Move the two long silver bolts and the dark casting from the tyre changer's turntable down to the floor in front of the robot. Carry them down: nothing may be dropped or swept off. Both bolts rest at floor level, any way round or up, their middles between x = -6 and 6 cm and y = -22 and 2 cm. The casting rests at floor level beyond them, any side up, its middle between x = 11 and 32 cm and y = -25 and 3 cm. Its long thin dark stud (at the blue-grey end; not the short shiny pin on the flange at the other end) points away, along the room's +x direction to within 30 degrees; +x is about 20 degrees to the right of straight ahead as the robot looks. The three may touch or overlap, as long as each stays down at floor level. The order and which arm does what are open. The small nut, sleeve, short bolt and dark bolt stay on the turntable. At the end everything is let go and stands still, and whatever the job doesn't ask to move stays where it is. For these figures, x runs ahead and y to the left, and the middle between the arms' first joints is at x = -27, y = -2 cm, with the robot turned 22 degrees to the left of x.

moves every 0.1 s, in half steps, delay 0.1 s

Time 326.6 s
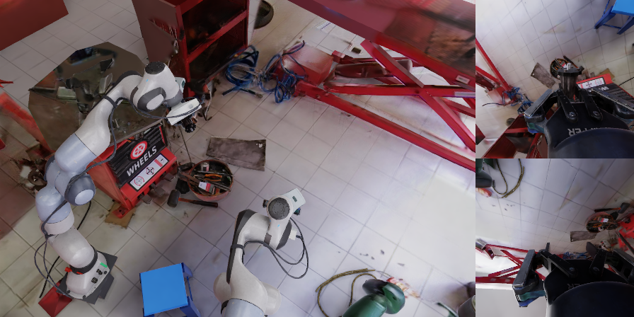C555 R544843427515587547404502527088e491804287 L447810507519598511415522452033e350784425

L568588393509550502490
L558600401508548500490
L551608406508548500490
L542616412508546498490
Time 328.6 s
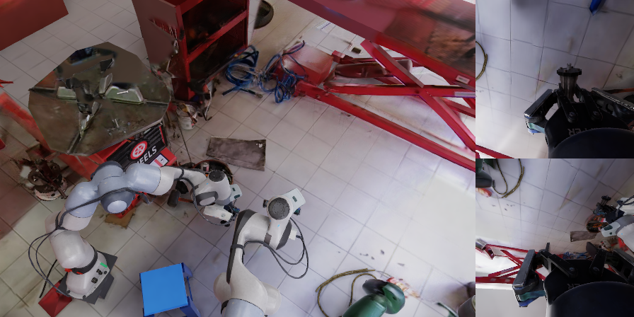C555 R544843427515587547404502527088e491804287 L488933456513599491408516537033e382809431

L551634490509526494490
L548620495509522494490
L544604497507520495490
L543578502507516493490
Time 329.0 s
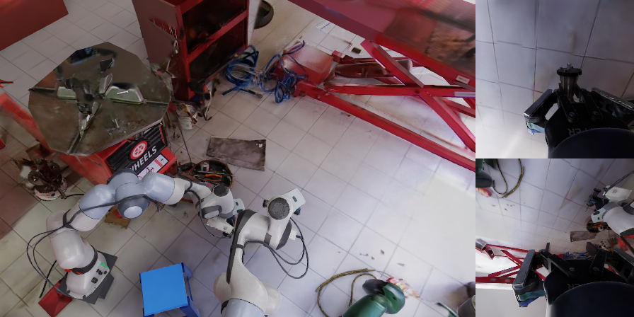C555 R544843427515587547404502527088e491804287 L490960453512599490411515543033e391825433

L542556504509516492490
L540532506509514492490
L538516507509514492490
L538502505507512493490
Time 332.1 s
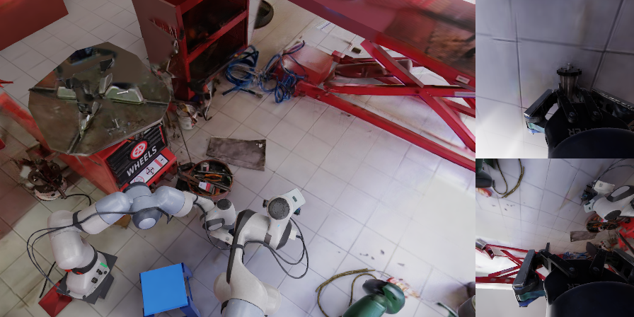C555 R544843427515587547404502527088e491804287 L493988454512599491412515546033e398849433

L500500500500500500490
L500500500
hold
hold
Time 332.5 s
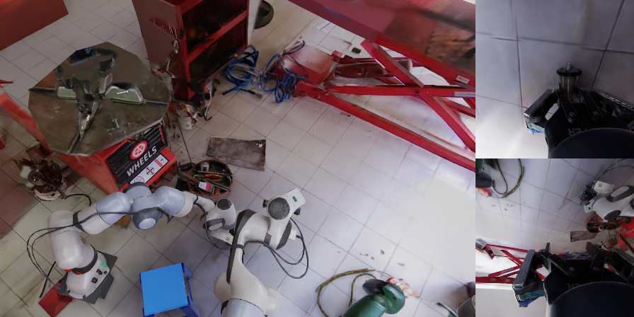C555 R544843427515587547404502527088e491804287 L493988454512599492412515545033e398850433

L500502500500500500524
L500502500500502500524
L500502500500502500524
L500502498500502500518
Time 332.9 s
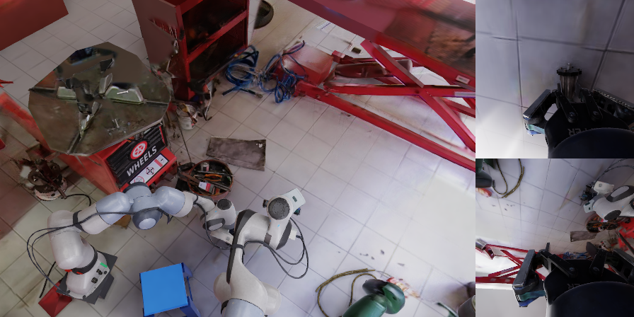C555 R544843427515587547404502527088e491804287 L493988454513599492412515545046e398850433

hold
L501500496
L501500496
L501500496
L501500496
L501500496
L501500496
L501500496
L500478498
L496456501
L493412504
L491370504
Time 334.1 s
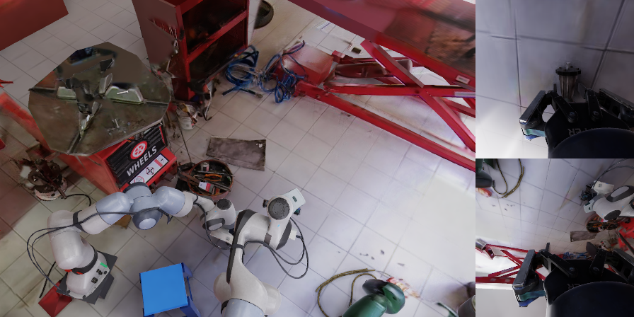C555 R544843427515587547404502527088e491804287 L493988455513599492412515545057e398849434

L487318498
L480284490
L469266486498506502500
L458264484499508504500
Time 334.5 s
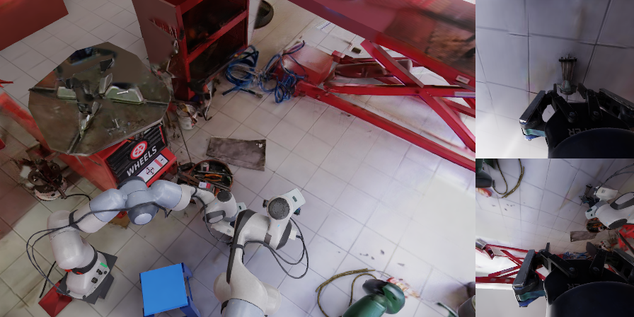C555 R544843427515587547404502527088e491804287 L495969459514599493412516544057e395836433

L446272486499512504500
L441280489501514504500
L434290497500518502500
L431294499502522502500
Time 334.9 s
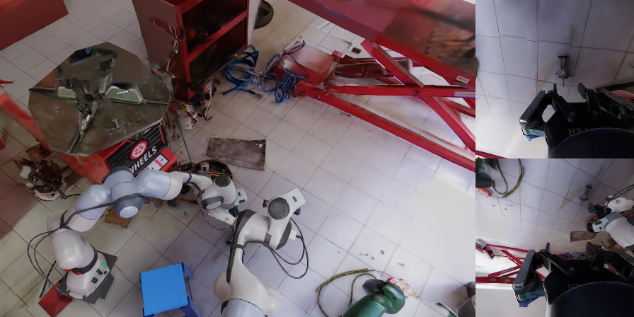C555 R544843427515587547404502527088e491804287 L493938461513599495412514546057e387815431

L424300507504526501500
L419302512504528501500
L415306515506530501500
L412308517508530500500
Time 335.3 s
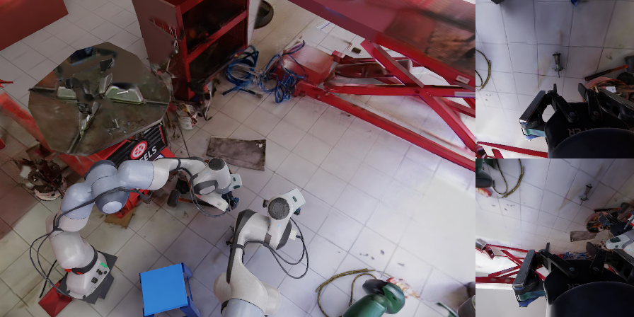C555 R544843427515587547404502527088e491804287 L486910467512599497416512553057e375800427

L410312520508532500500
L410314520508532500500
L411316522508532500500
L413318523510532500500
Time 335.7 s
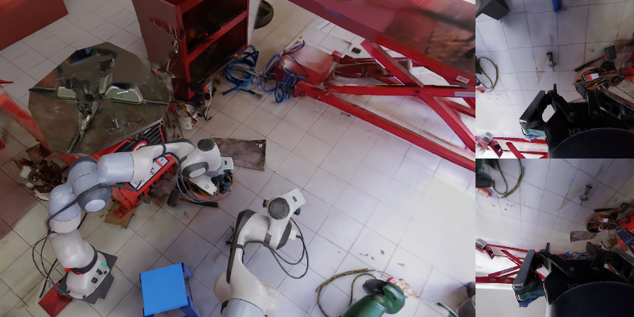C555 R544843427515587547404502527088e491804287 L476884474512599500423509563057e364790423

L415318525510532500500
L420316528510532500500
L424316529510532500500
L427316533510530500500
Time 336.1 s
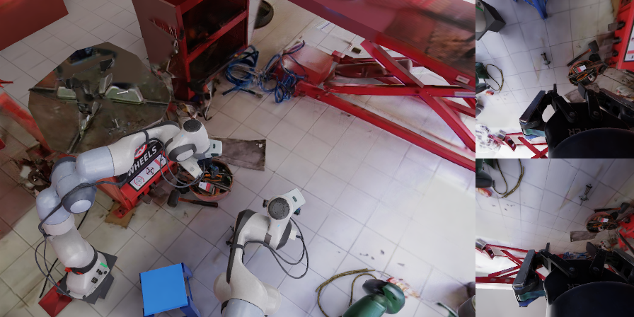C555 R544843427515587547404502527088e491804287 L465858481512599503431506572057e354784419

L425320535510530500500
L424322539510530500500
L416330547513532502500
L409336555513532502500
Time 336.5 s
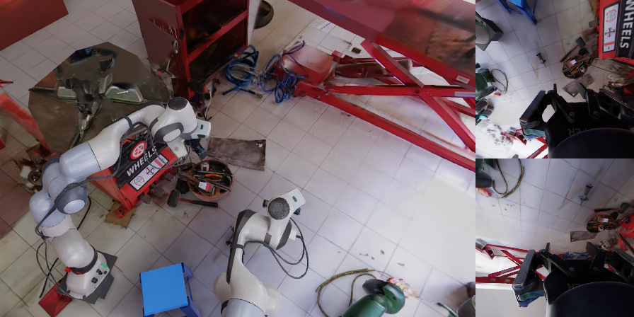C555 R544843427515587547404502527088e491804287 L455832488513599507440503580057e348781417

L397350565513530502500
L386362573511530502500
L375382582511528502500
L368396587510528500500
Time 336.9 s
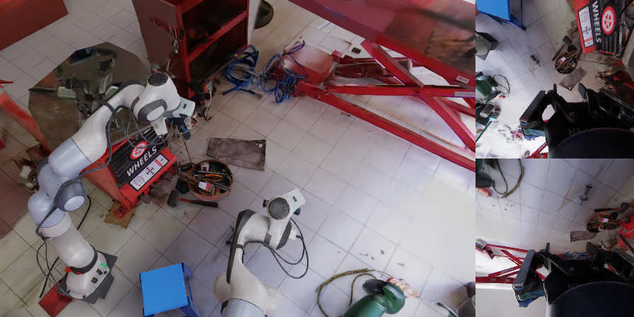C555 R544843427515587547404502527088e491804287 L441812501514598511450498587057e345781418

L365420592508526500500
L360438595508524500500
L358460597506524501500
L359476599506522501500
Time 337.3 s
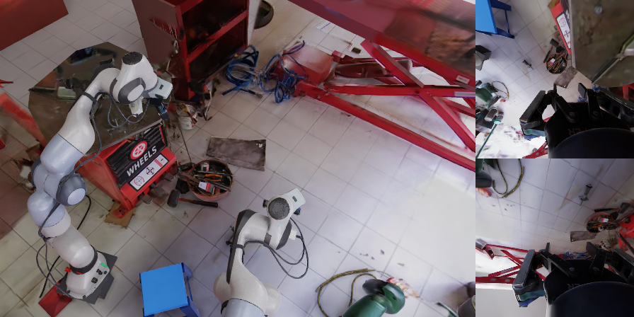C555 R544843427515587547404502527088e491804287 L420801517515598514459494591057e342781422

L361492601504520501500
L363502602504520501500
L366508606504520501500
L366508608506518501500
